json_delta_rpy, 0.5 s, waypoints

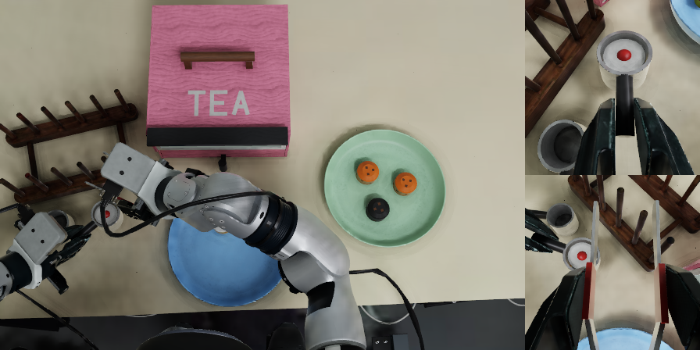R 294 137 134, 30 64 -71, 91 -42 1, 50. L 234 220 68, 53 -52 -67, -71 -71 -1, 12. Camera 93 -53 930, 27 1 -96, 4 -100 0

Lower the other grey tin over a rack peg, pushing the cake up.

{"right": {"position": {"x": 0.4, "y": -0.3, "z": -0.1}, "rotation": {"roll": -0.3, "pitch": -0.1, "yaw": -0.2}, "grip": 0.55}, "left": {"position": {"x": 11.5, "y": 58.3, "z": 65.1}, "rotation": {"roll": -1.4, "pitch": 1.5, "yaw": 3.3}, "grip": 0.00}}
